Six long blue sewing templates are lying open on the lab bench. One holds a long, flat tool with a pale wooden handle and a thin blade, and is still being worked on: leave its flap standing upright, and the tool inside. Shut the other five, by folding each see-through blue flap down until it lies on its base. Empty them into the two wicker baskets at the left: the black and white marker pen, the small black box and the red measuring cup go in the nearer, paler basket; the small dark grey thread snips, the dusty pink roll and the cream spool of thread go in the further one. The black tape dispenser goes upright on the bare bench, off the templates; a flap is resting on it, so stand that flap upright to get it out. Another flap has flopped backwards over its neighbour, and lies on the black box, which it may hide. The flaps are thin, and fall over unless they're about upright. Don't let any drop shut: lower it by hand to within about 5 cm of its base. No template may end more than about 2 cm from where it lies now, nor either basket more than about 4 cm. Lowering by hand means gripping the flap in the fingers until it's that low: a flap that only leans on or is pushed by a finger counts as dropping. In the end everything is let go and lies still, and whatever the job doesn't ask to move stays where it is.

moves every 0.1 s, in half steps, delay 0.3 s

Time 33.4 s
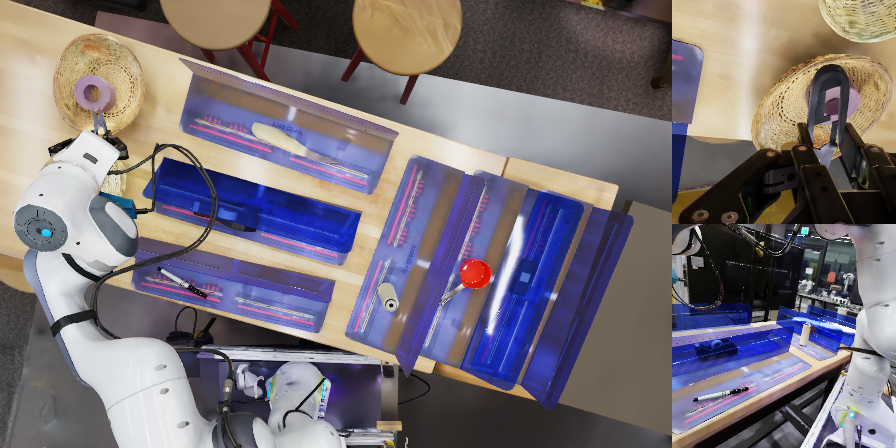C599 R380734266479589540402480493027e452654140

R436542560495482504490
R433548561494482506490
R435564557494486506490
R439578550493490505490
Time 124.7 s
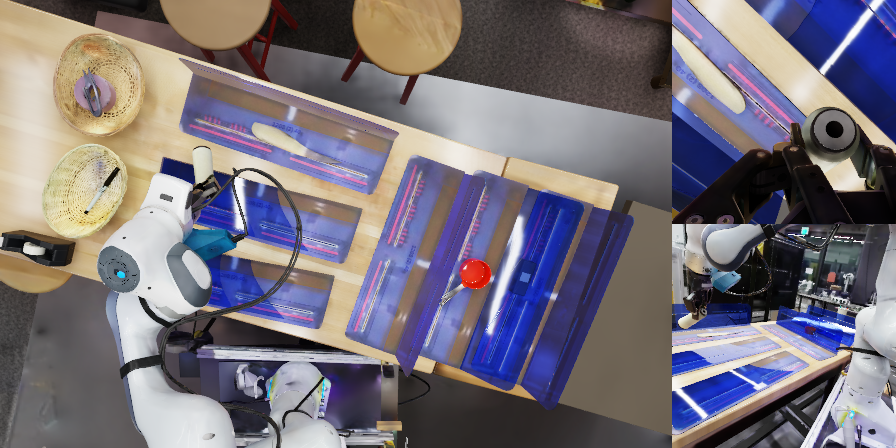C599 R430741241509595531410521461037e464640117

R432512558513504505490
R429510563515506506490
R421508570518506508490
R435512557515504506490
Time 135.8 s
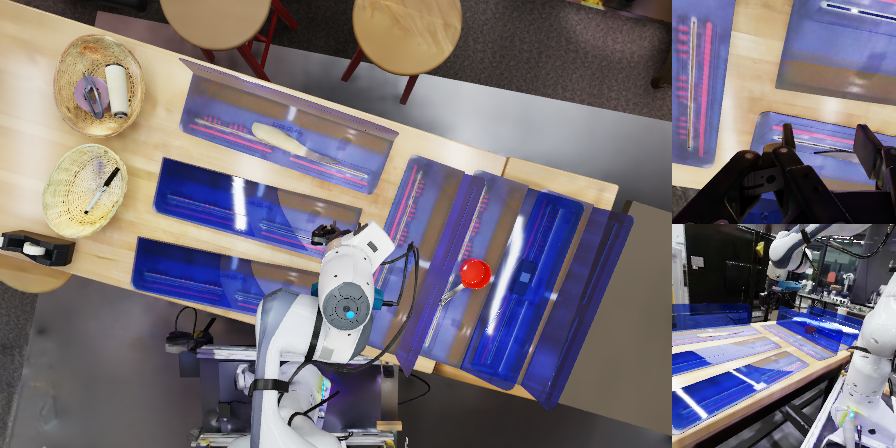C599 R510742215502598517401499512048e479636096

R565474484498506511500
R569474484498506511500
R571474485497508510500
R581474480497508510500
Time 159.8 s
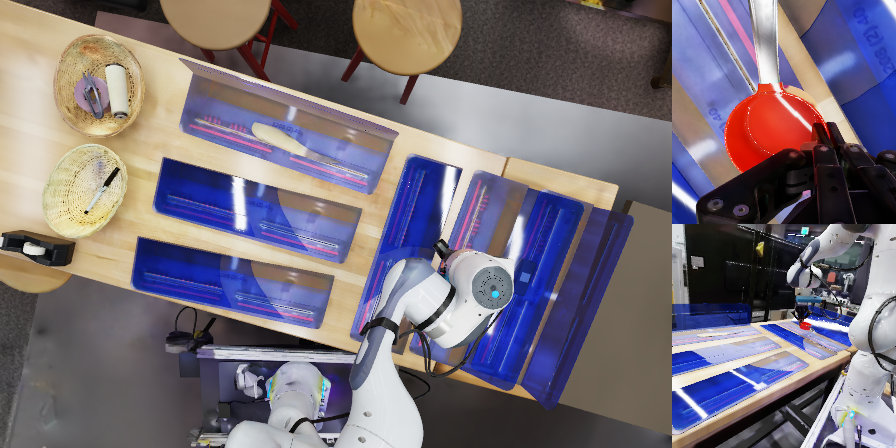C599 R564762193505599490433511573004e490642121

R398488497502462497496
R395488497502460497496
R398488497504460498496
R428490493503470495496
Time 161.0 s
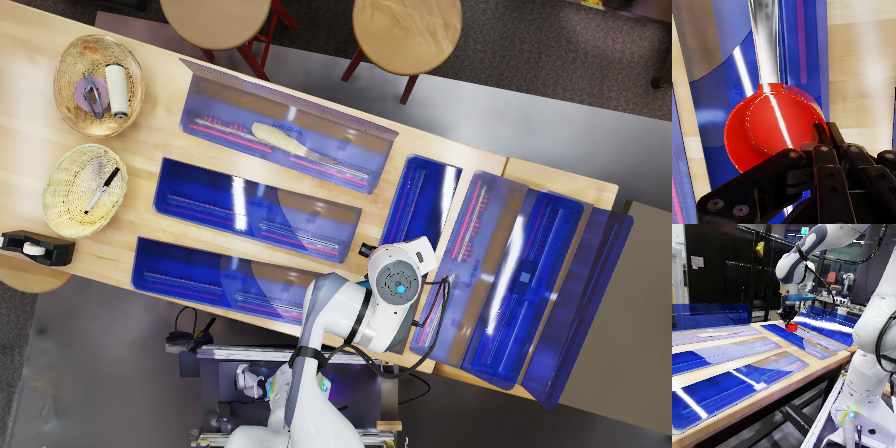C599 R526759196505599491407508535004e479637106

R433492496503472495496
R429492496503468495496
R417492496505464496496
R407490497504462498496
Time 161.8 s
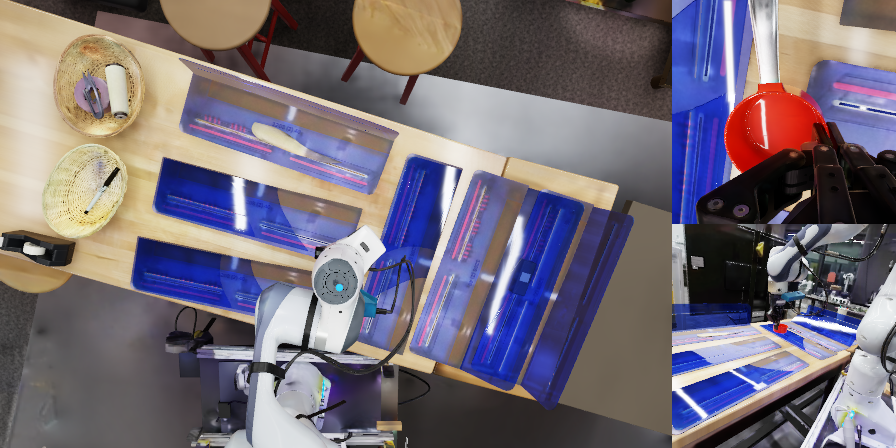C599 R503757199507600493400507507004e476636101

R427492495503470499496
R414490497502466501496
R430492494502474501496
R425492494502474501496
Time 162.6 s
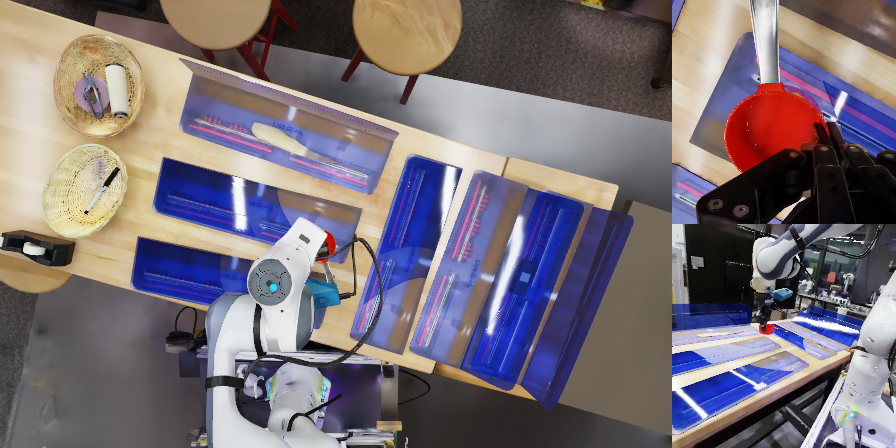C599 R481755202508600496403507478004e473636098

R399486504501464503496
R429488503501474503496
R430488506501474503496
R426490508501472503496
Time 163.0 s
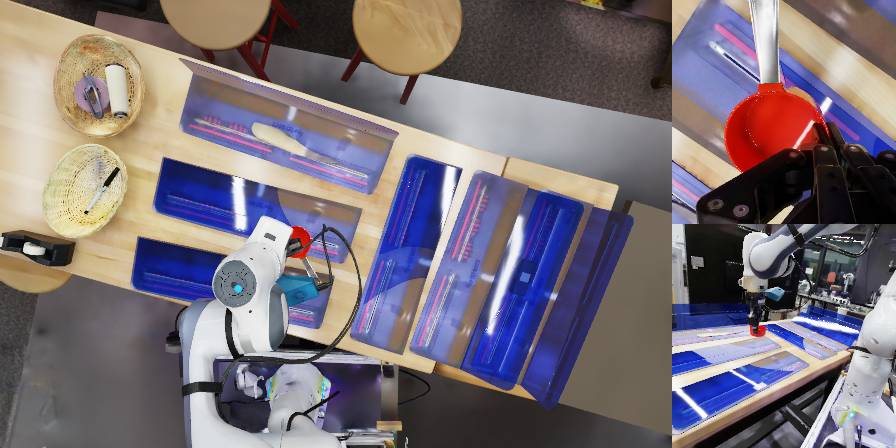C599 R466754202508600497408506460004e472636098

R412490509499468502496
R401492512498466503496
R395494514498464503496
R396496516498464503496
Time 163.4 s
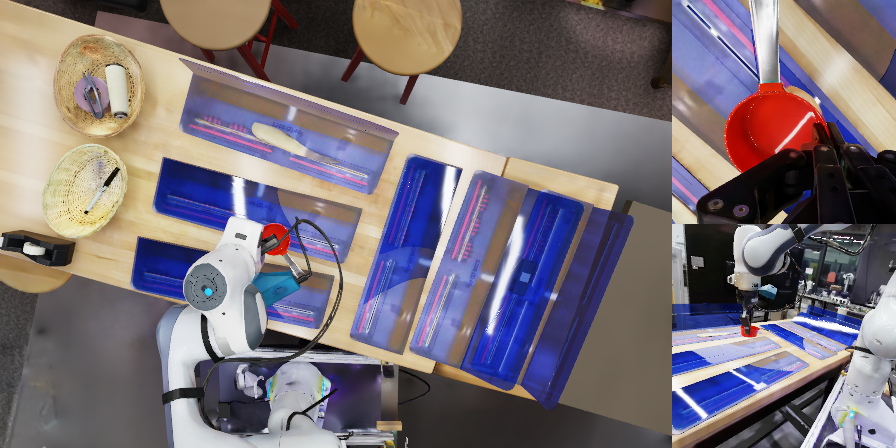C599 R455752203508600499415506448004e471636098

R428500514499474502496
R429500515497474501496
R424500516497472501496
R409498517496468502496
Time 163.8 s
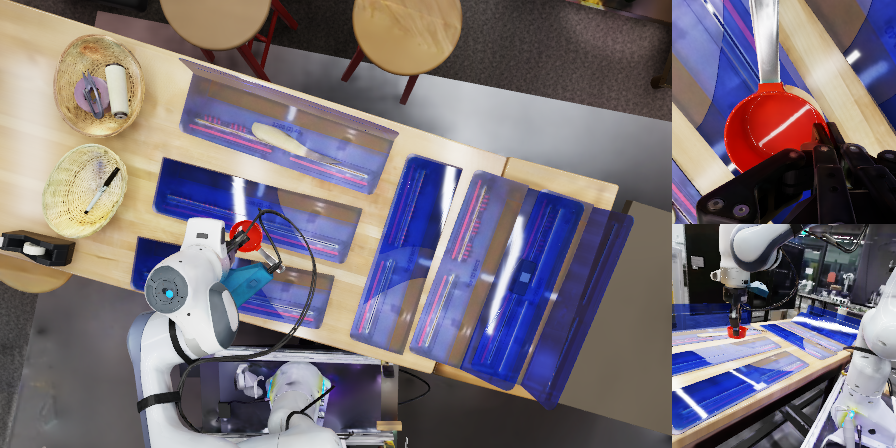C599 R441751204507600500425505434004e469636100

R398498517498466503496
R395498518498464503496
R395498518498464503496
R425500514497474501496
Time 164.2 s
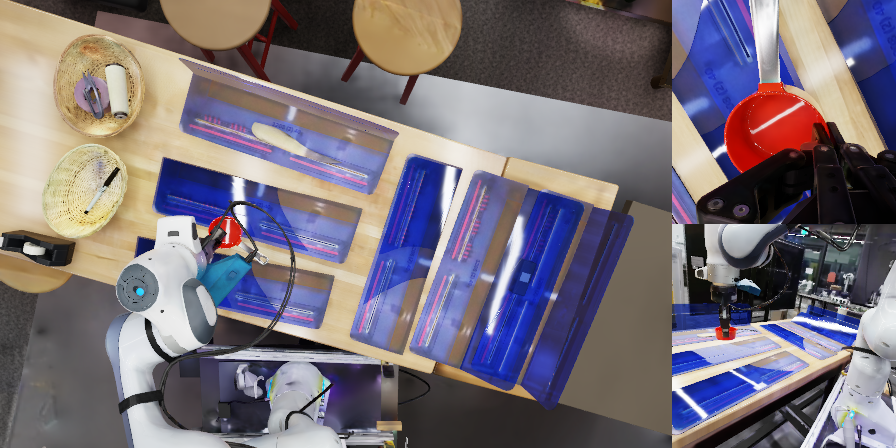C599 R430750206506600500436504423004e467637104

R427500515497474501496
R421500517497472501496
R408498519499468502496
R428500516499476502496
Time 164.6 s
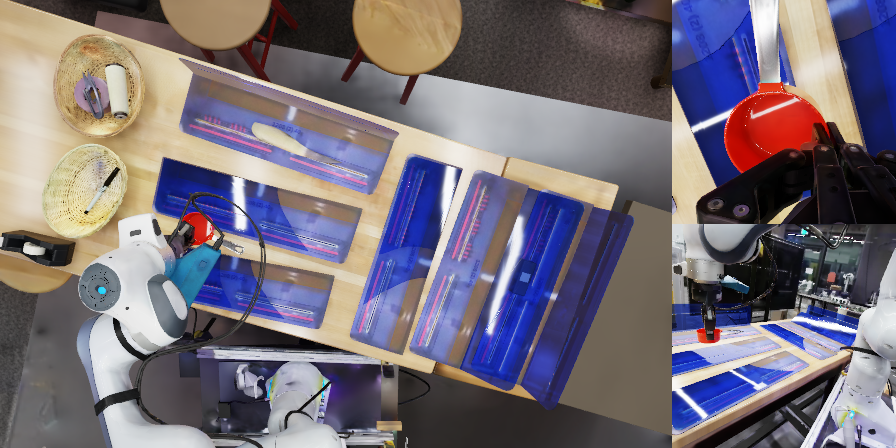C599 R417749207505600500448503414004e464638108

R426500517499474502496
R423500518498472499496
R410498520500468500496
R428500516500476500496
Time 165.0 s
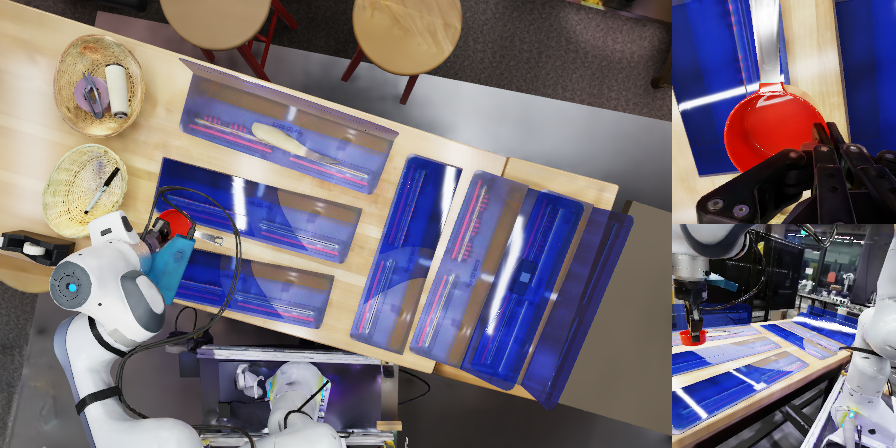C599 R404748208503600500462501407004e461639113

R426502520500474500496
R424502521501470498496
R413500524501466498496
R432502521502474497496
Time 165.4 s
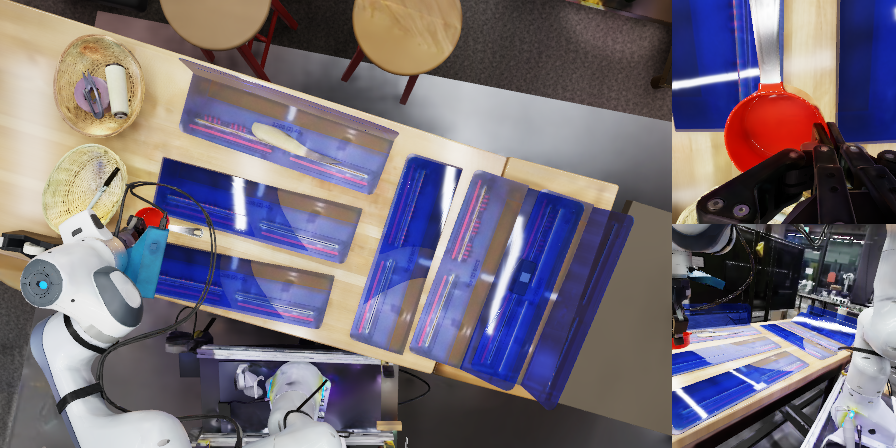C599 R394747209501600500473500404004e459641117

R429502524502474497496
R423502525502470497496
R411500527502466497496
R401500528504464498496
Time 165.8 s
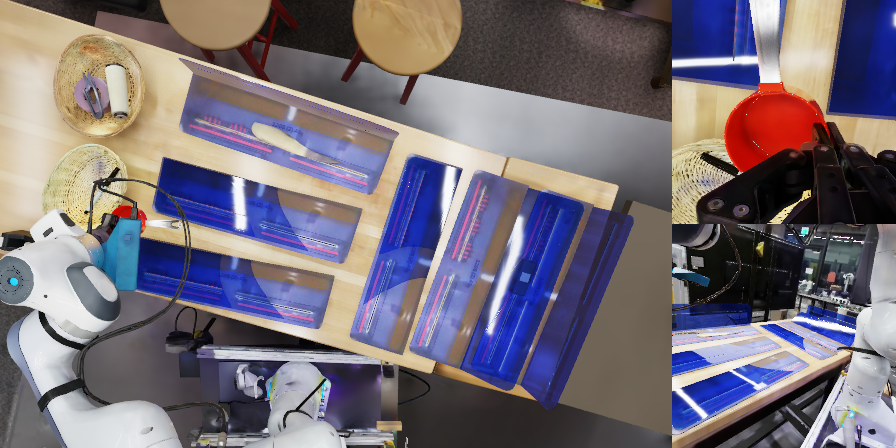C599 R383746210500600499487499401004e455643122

R396502528504462498496
R395502530504462498496
R424506528502472497496
R424514528502476497496
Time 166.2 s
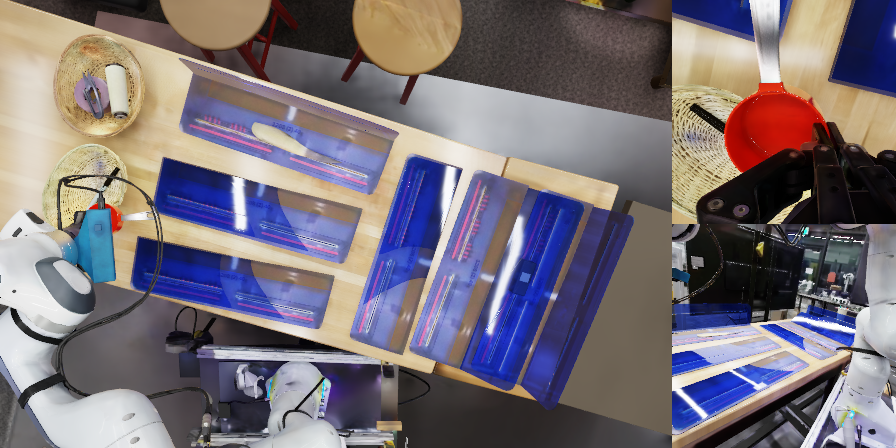C599 R368744211499600499506499400004e450648128

R420522530504476498496
R414526529504476498496
R418550527504482498496
R429568524504488498496
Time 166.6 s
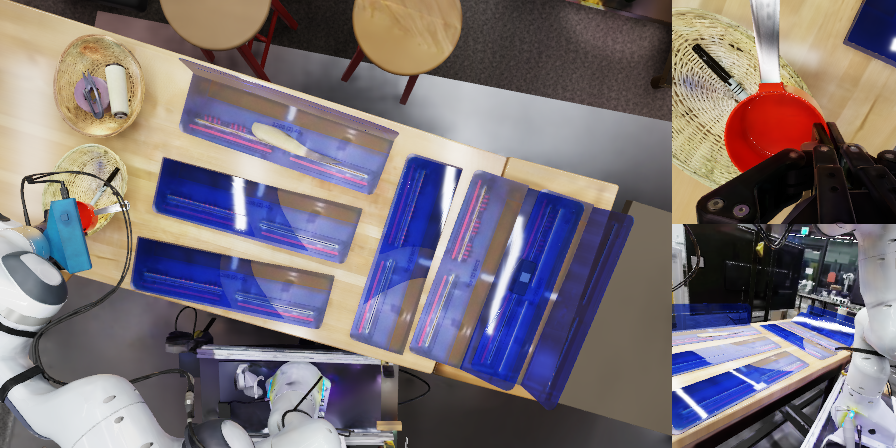C599 R359744213499600498517498402004e445652134

R443576523505492496496
R460574521506496497496
R472564521508498498496
R479554520507498500496
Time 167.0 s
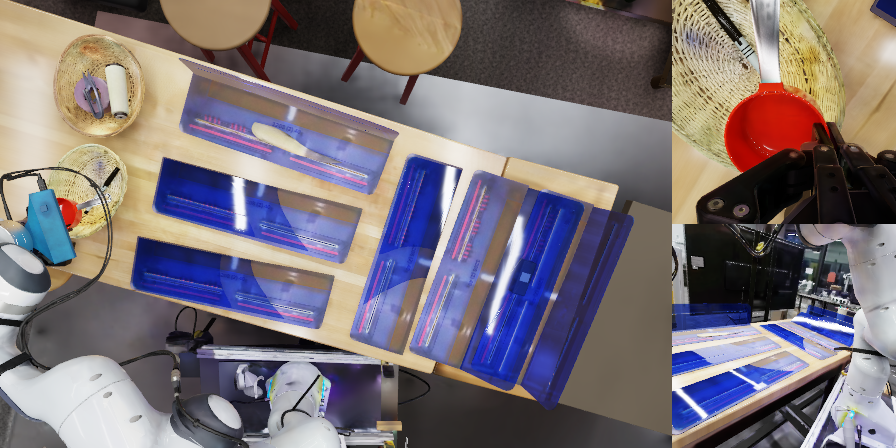C599 R349751213499600497525497403004e440658139

R485544519509500501496
R485534519510500499496
R487530518510500499496
R488528516510500499496
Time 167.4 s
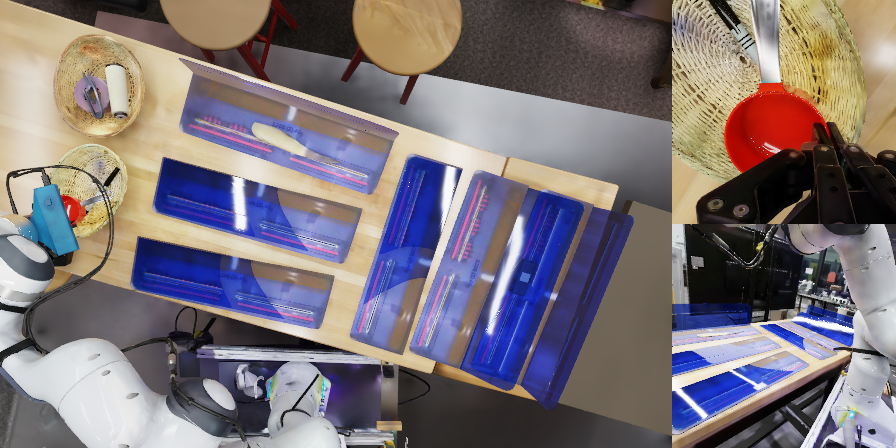C599 R347759214500600495526495403004e437663142

R488530516512500500496
R488532516512500500496
R489534515510500499496
R490530513510500499496
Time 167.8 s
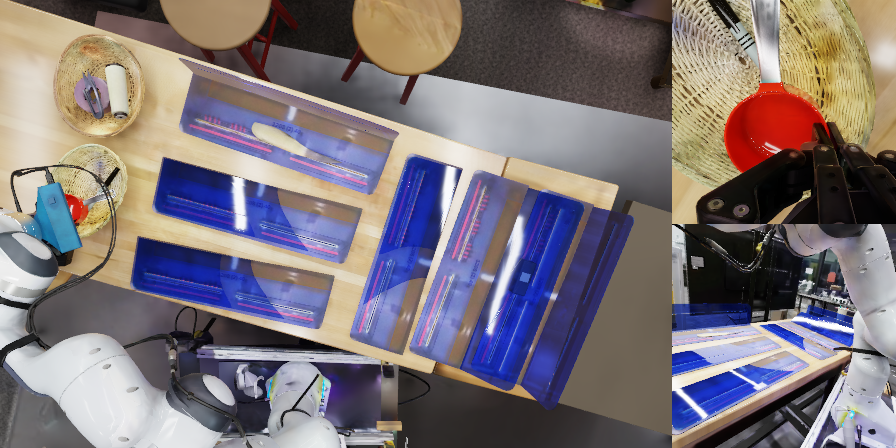C599 R347762214500600495526495404004e437664143

R493524512510500499496
R492518514510502499496
R492514514510502499496
R492512514510502499496
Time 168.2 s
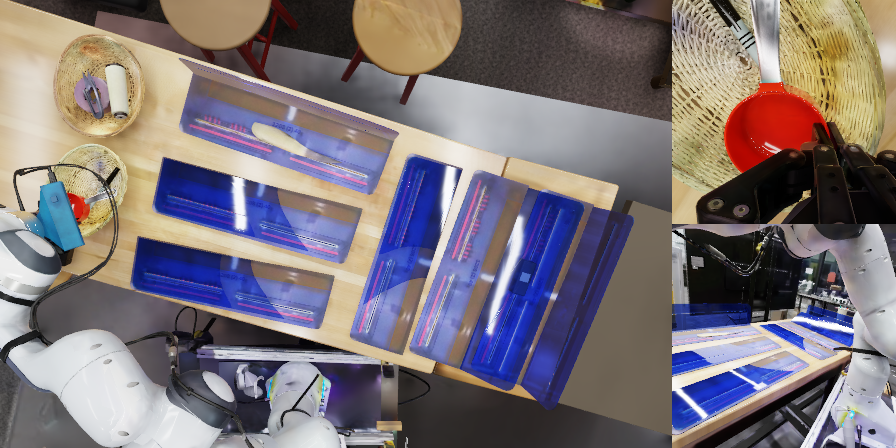C599 R347764214500600495526495404004e436665144

R493512512510500499496
R492512509510502499496
R495510504507502500496
R497506501
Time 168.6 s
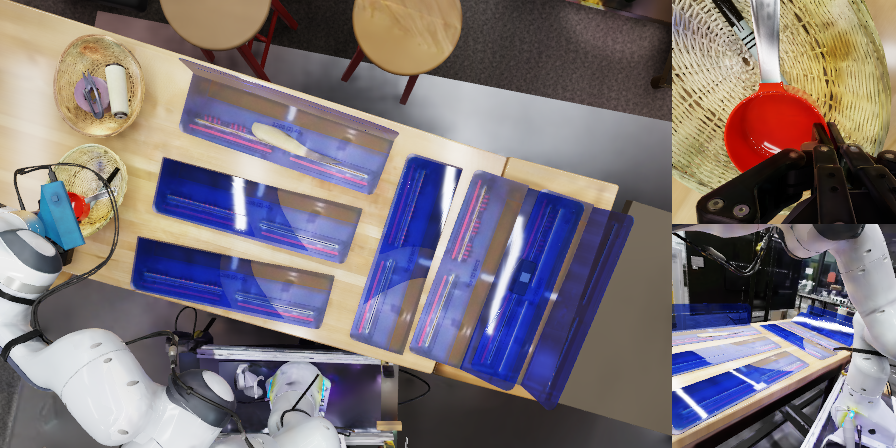C599 R347765216500600497526497404004e436665144

hold
R505498499
R505498499
R505496499
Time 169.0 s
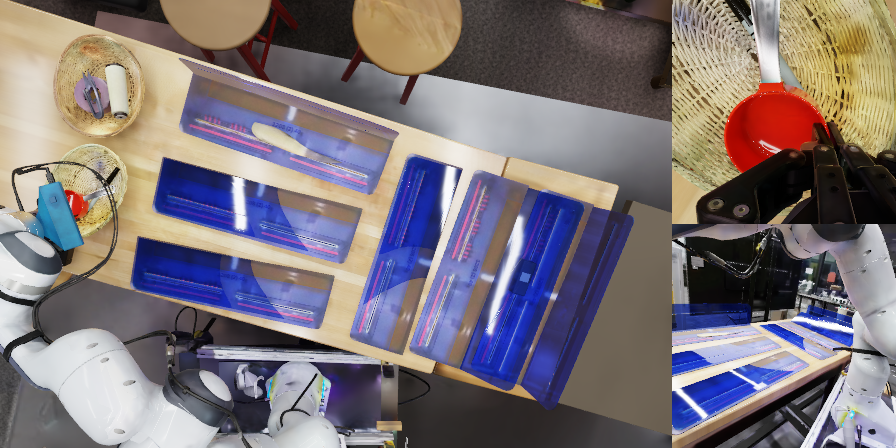C599 R345766216500600500526500403004e435666144

R504496498
R504496498
R504496498
R504496498
R504496498
R504496498
R503496499
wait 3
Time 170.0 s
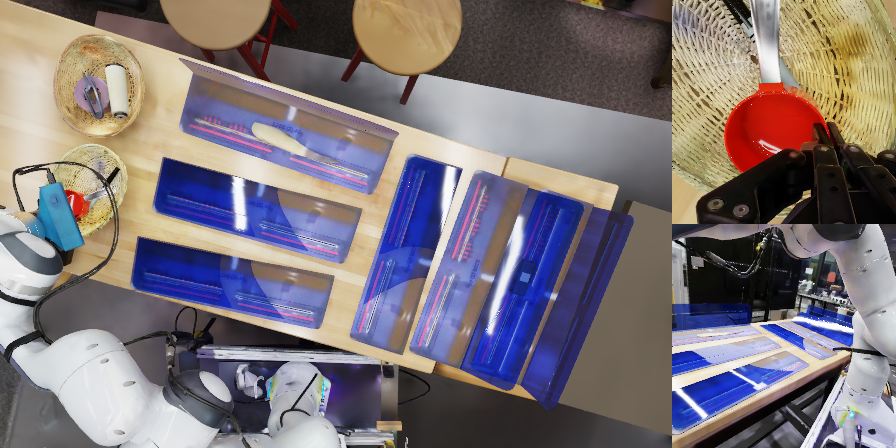C599 R346766216500600500526500403004e435665143

hold
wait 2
R498500499499500502520
R498500499499500502520
R498500499498500499519
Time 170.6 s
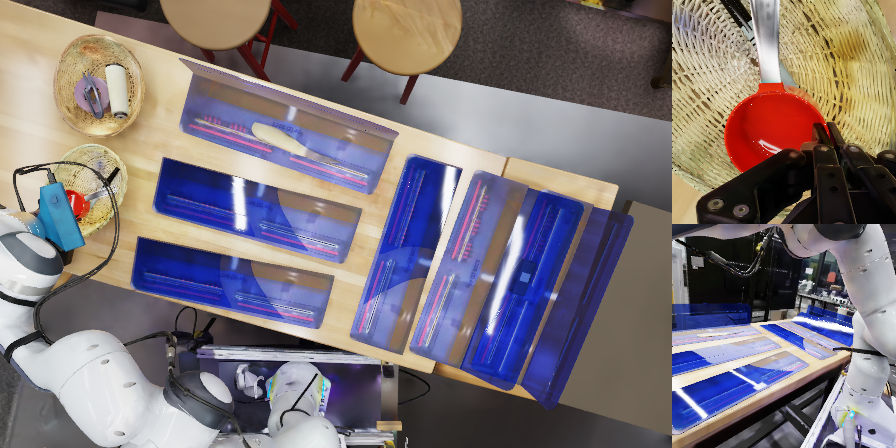C599 R346766216500600500525500403004e436665143

R499502497498498499509
hold
hold
hold
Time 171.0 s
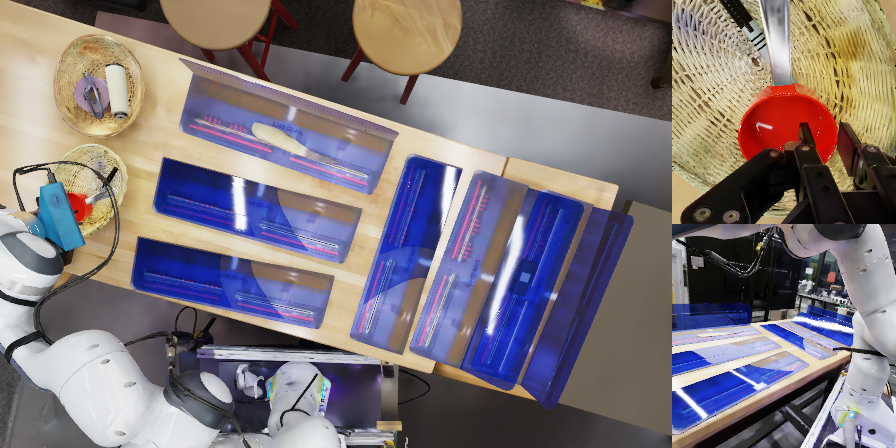C599 R346766216500600500525500403025e436665143

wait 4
R500470500
R500440500
R519422499499502502500
R538414494
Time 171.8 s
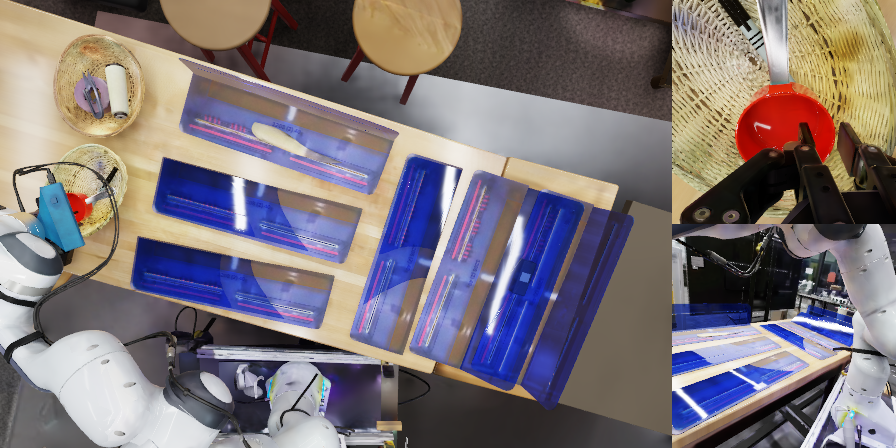C599 R346766216500600500526500403025e436665143

R567432488499506502500
R589456477498508503500
R601476468496510502500
R606486464498512503506
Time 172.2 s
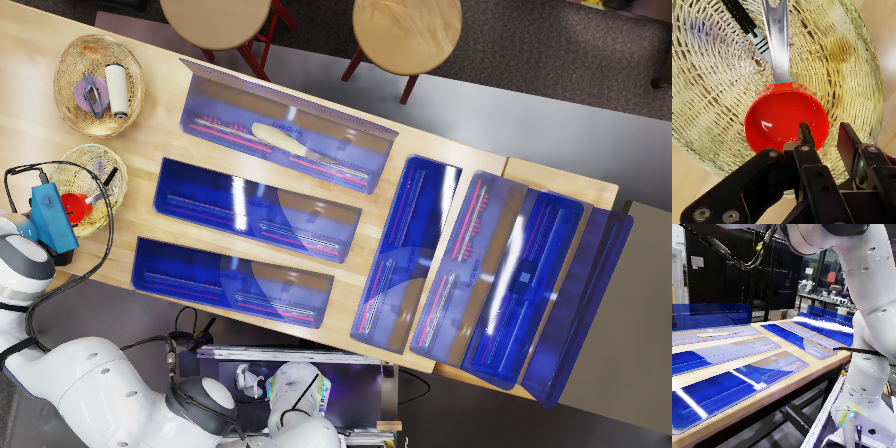C599 R349756217500600501526500403025e439661141

R605490466499514506506
R603490465500516507506
R579490471500514507500
R578488473503516506511
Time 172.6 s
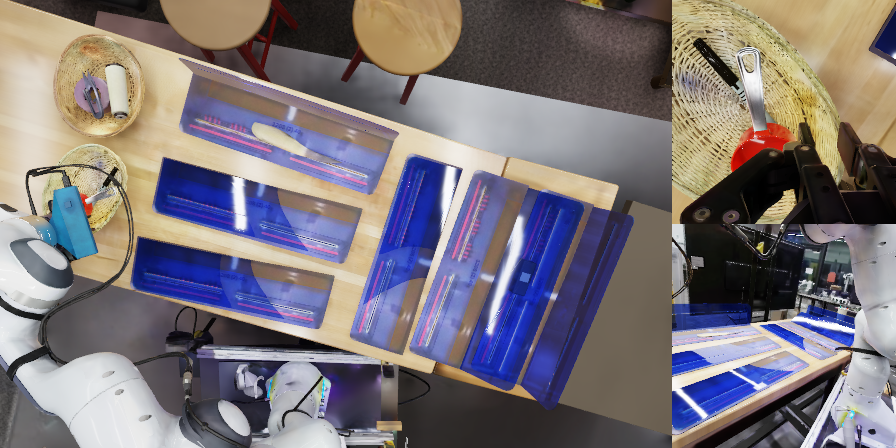C599 R364754214501600498521497402029e446654136

R579488474502520508511
R589488473502522508509
R574488480502520508500
R578486480502520508512
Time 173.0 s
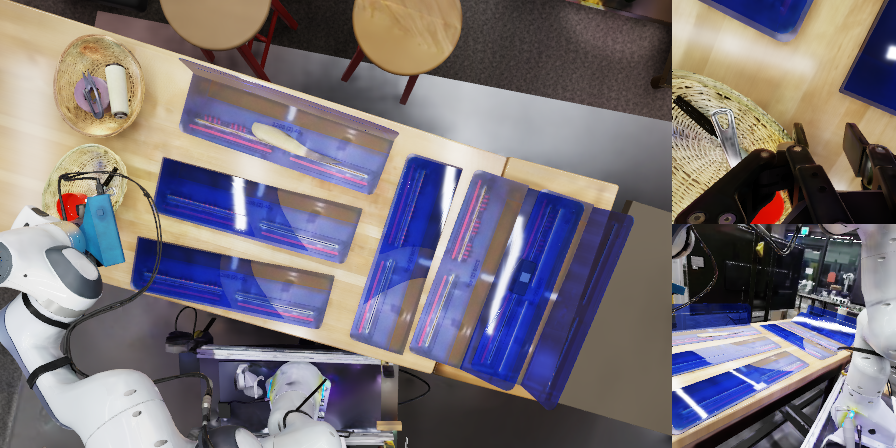C599 R377753211500600496512496401042e453647129

R581486480502522508512
R591486478502524508509
R572486484502520508500
R574486483504522509512
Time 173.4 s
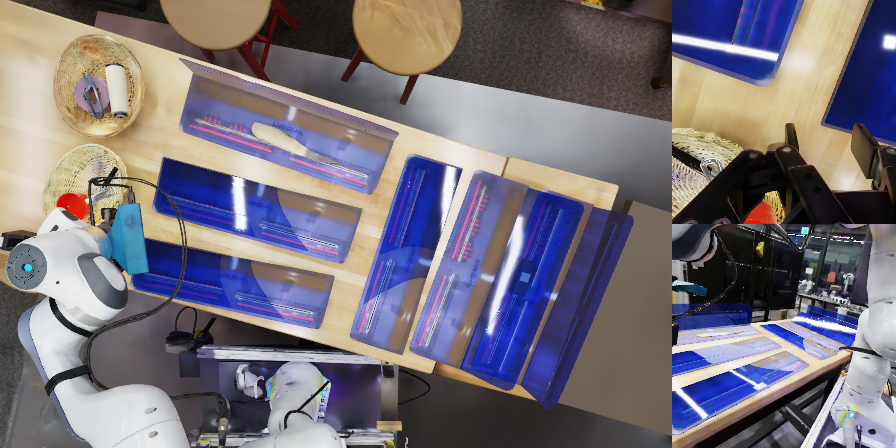C599 R387753208499600495504495400053e457643123

R575486481504522509512
R587486481504526509510
R571486485504520509500
R572484486504520509511
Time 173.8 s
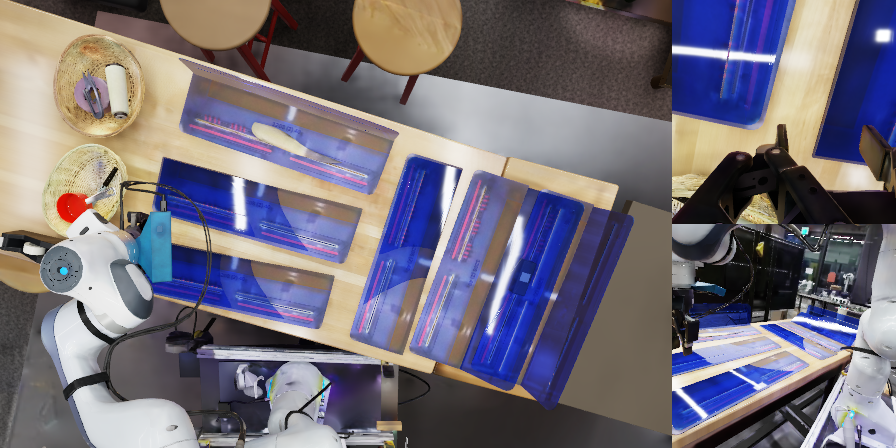C599 R399753206497600493494493400065e460640117

R573484485504522509511
R583486483504526509509
R567486488505520507500
R570486487505522507508
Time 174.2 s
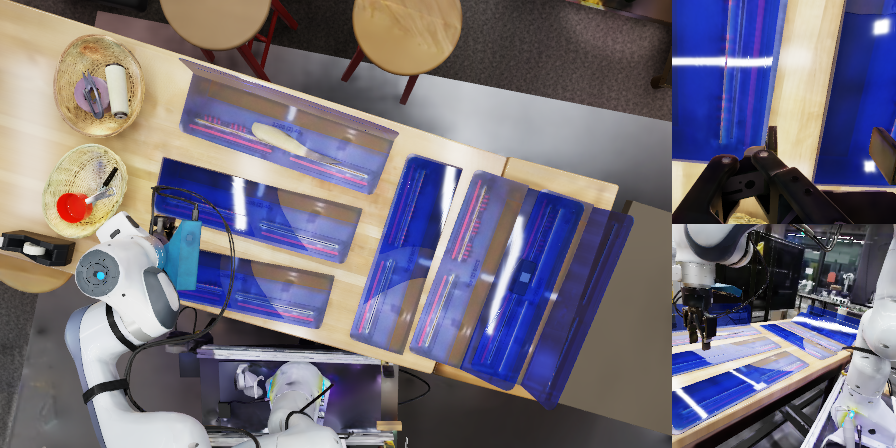C599 R411752204495600492484491402077e464638110

R572484486504522509508
R583486483504526509506
R567486488504520509500
R570484487505522507500
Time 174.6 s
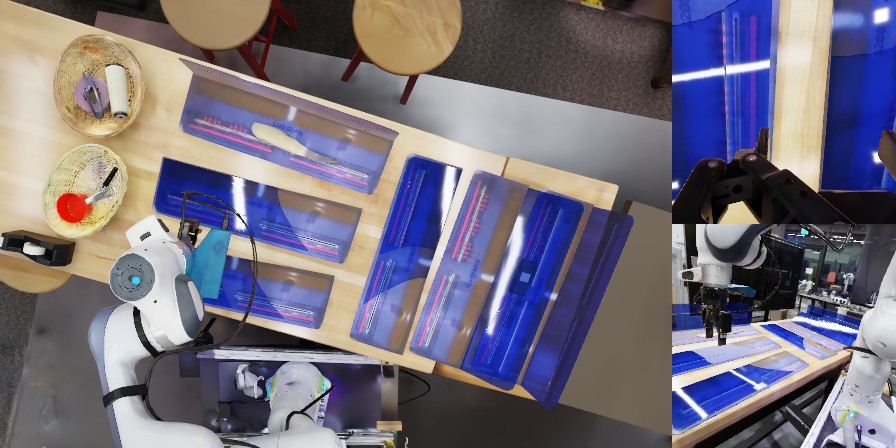C599 R423752201494599491474490404086e466637105

R572484486505522507500
R583484483504526509500
R565484487504520509500
R569484484504520509500
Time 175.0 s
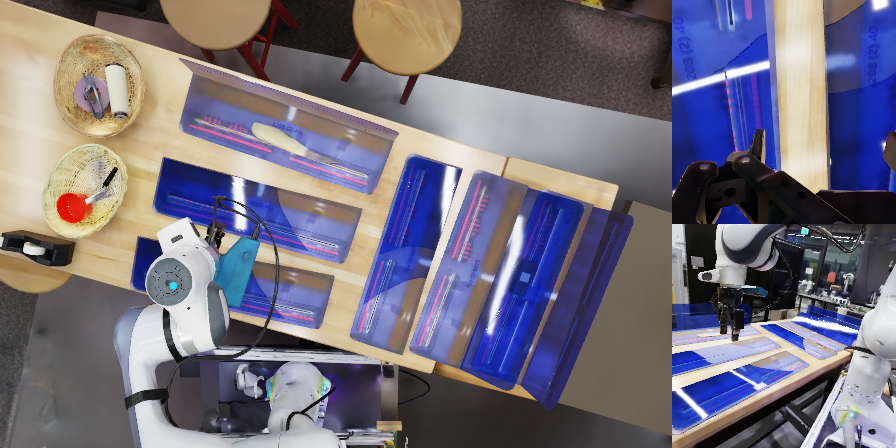C599 R434752199491599491465489407085e468636099

R572484484502522508500
R582484482502526508500
R565484484502520508500
R566482482502520508500
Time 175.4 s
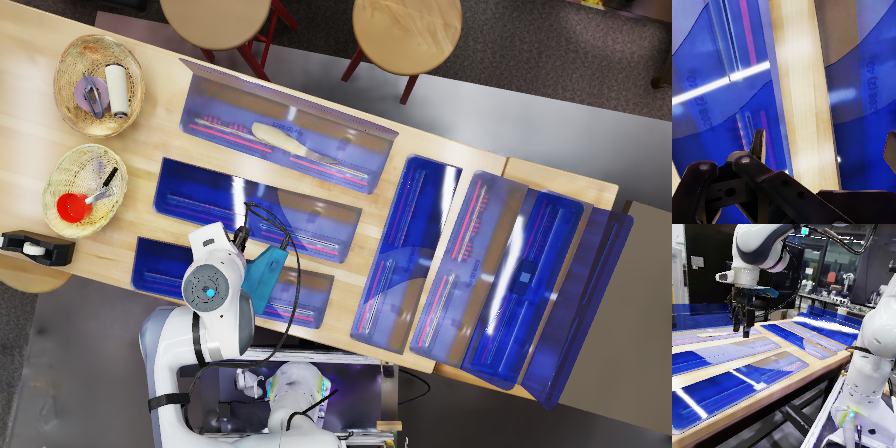C599 R446751197489599492456488411085e470636095

R569482480500522507500
R581482480500524507500
R565482484500520507500
R569482484500520507500
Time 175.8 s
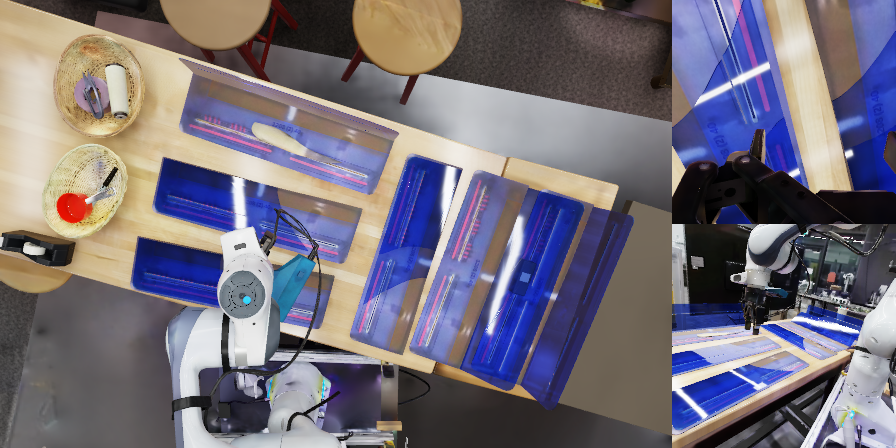C599 R457751195487599493447487416085e472636091

R572484484501522505500
R584484482501524505500
R569484484501520505500
R572484484501520505500
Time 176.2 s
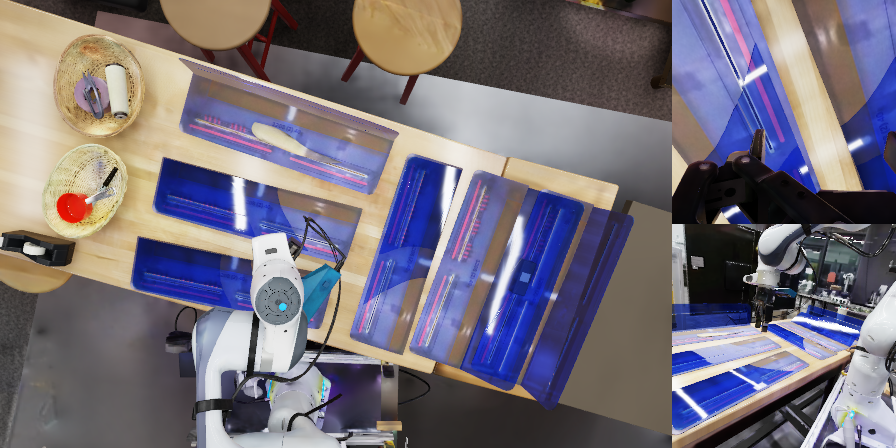C599 R469750193484598493439484422085e473636088

R576484484500520504500
R587484481500522504500
R573486485501518503500
R578484485500518500500
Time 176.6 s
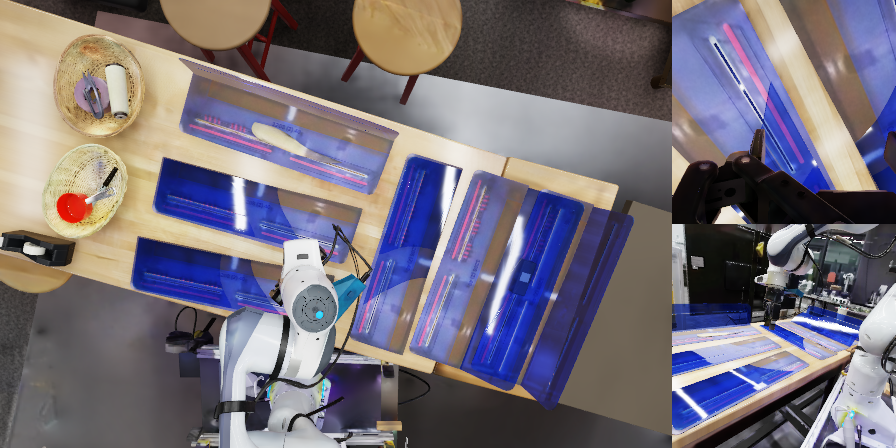C599 R480750191481598494431482430085e474636087

R582484485500520500500
R592482484499522502500
R578482489499518502500
R582480490499520502500
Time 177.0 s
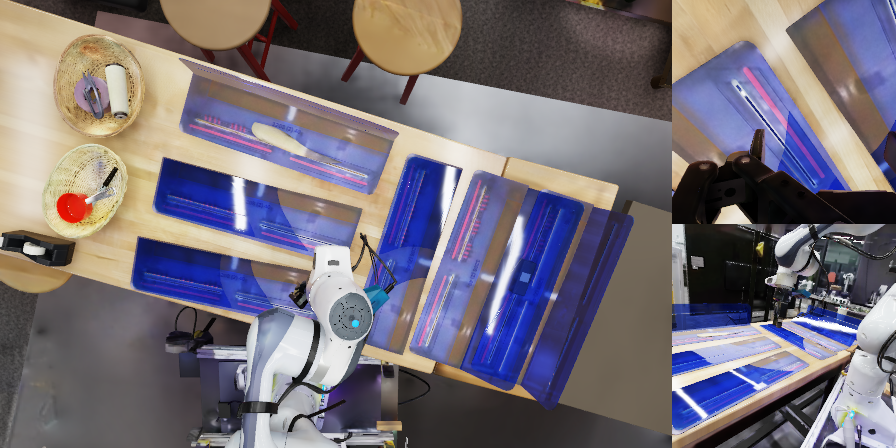C599 R492750188478597495424480438085e474636086

R586482492497520501500
R597484491497522501500
R584486495497518501500
R588488495496518500500
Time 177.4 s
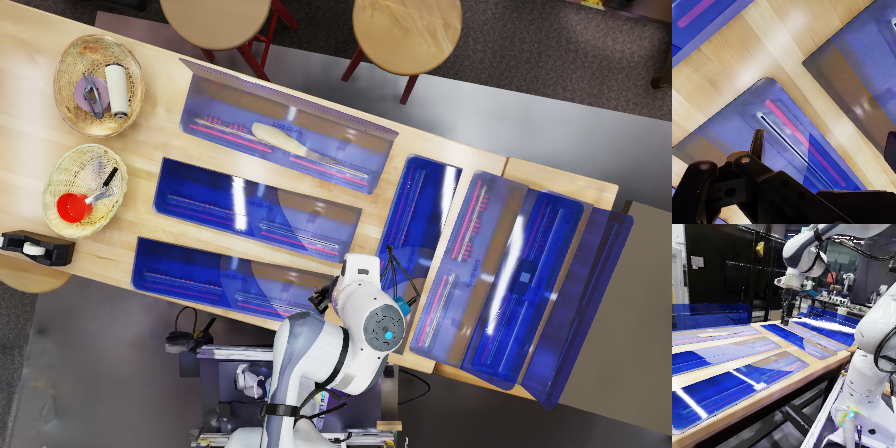C599 R503749185475597497419478446085e475636086

R593490496496520500500
R604490495495522501500
R587492497495518501500
R591492495493518500500
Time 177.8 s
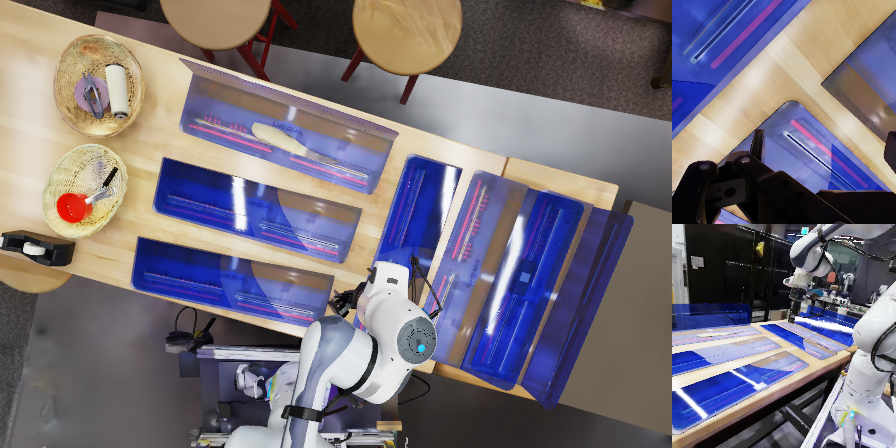C599 R514748183474597499414476455085e477636087

R594492497493520500500
R605492494495522501500
R590492496496518500500
R593492496495520501500
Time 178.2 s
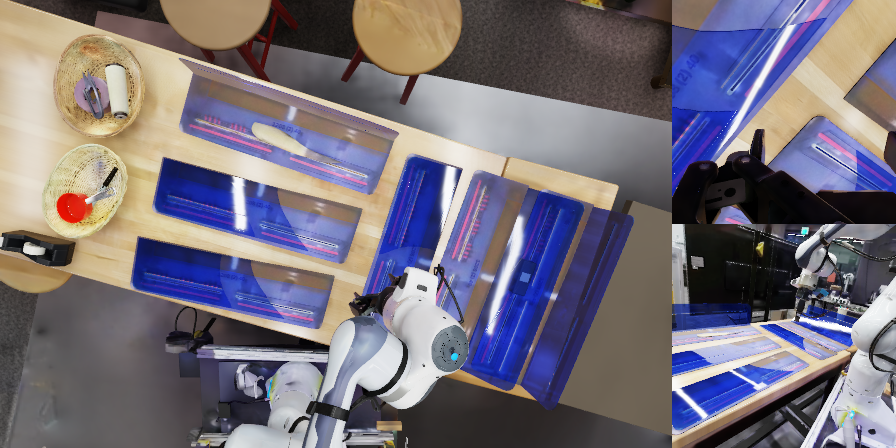C599 R524747181473596500411475463085e478636090

R594492497495520501500
R604492495494524503500
R585492501496520502500
R587492502495520504500
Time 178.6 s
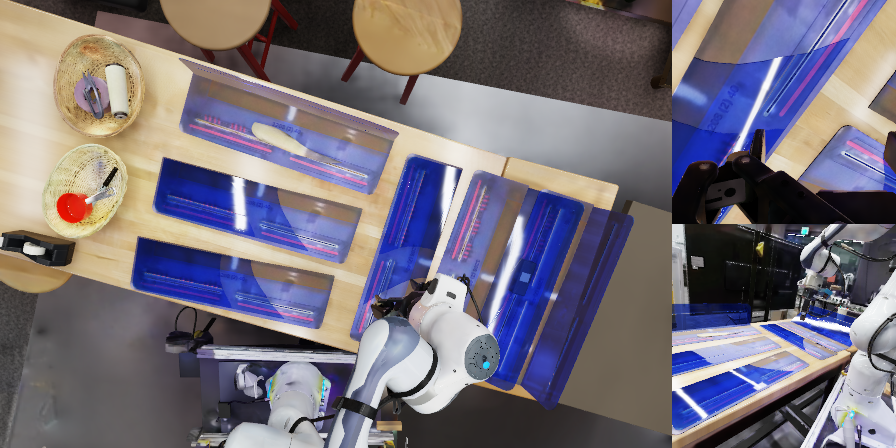C599 R536747178472596501408474472085e481636095

R590492504497522505500
R601492501497524505500
R586494503498520503500
R590494504498520503500
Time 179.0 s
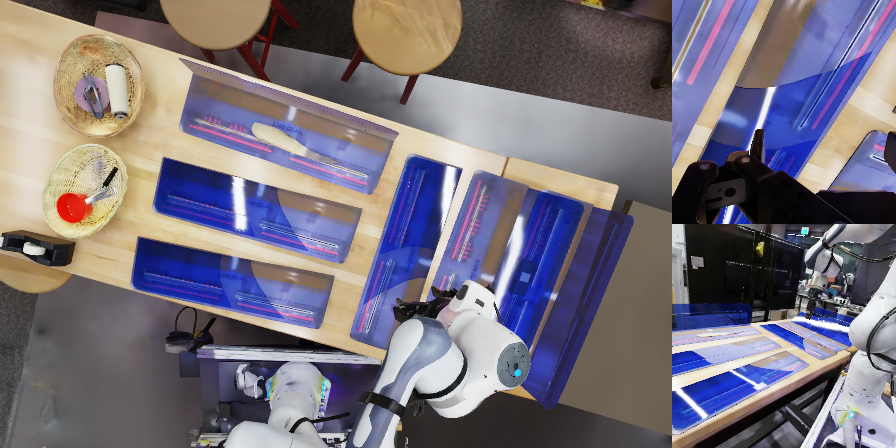C599 R547746176472596501406472482085e484637100

R593494503497522505500
R603492502497524505500
R589492503498520503500
R593494503498520503500
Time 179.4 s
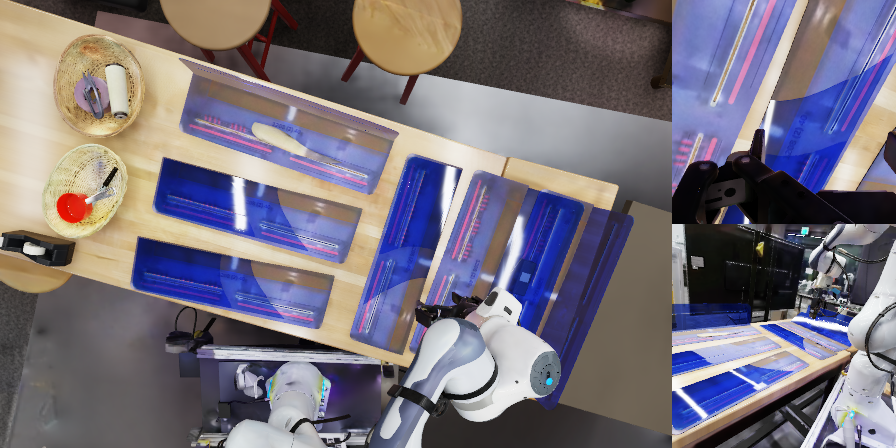C599 R558746174470595503405471492085e488638106

R595494504498522503500
R606492501498524503500
R590494504498520503500
R594494501498520503500
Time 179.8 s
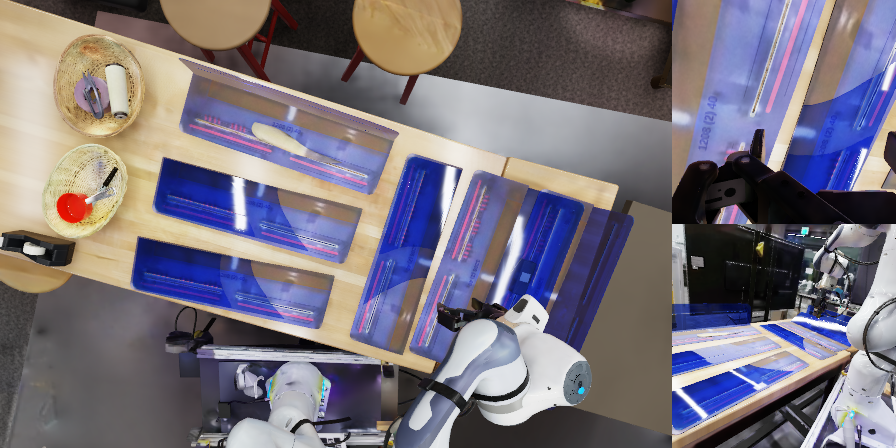C599 R570746172469595505405469502085e493640112

R598496501498520503500
R608494500496522502500
R591494502496516502500
R596496502496514502500
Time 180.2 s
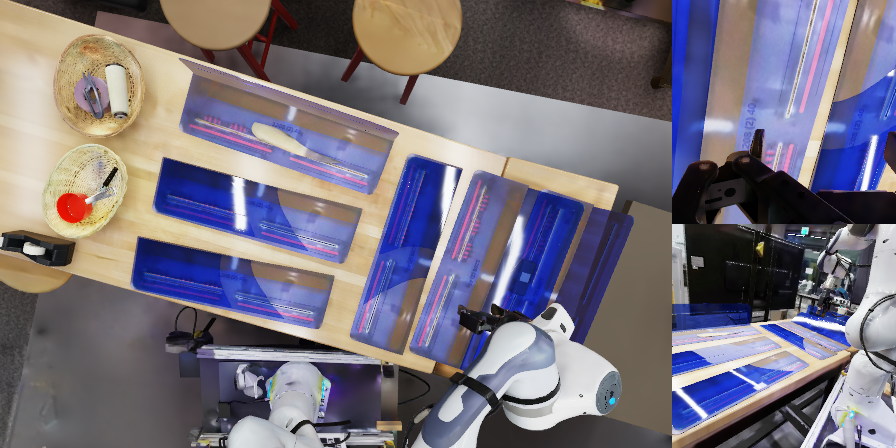C599 R581745169468594507406467512085e499644117

R600496502496514502500
R610494501497514501500
R594496501497510501500
R597500500497508501500
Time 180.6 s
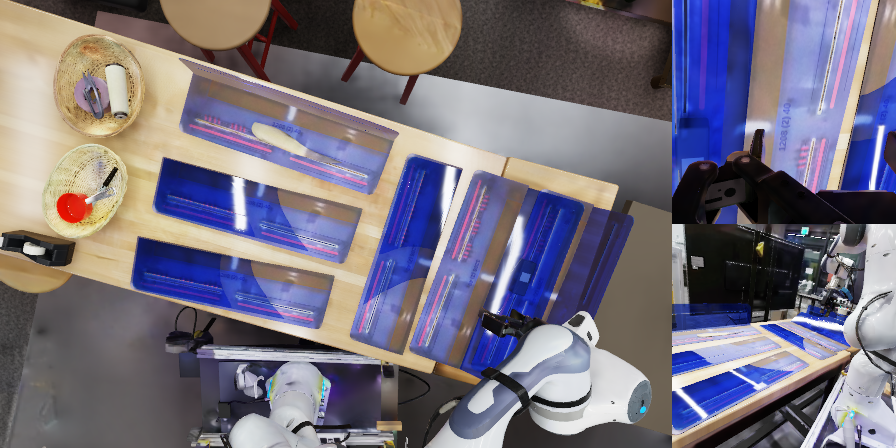C599 R594744167467594508408466520085e507649123

R597504503500508500500
R596506505500506500500
R588520504
R572528507
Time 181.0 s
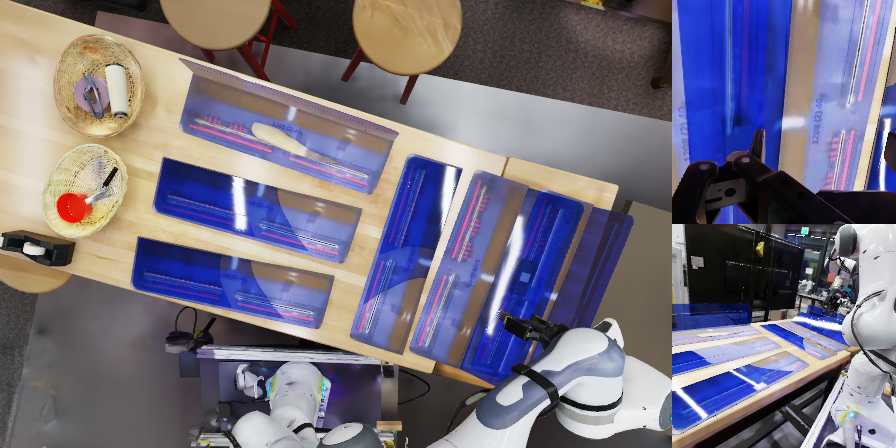C599 R604744165467594509409466525085e514655126

R559534511500502500500
R543524513
R531520513
R524516514
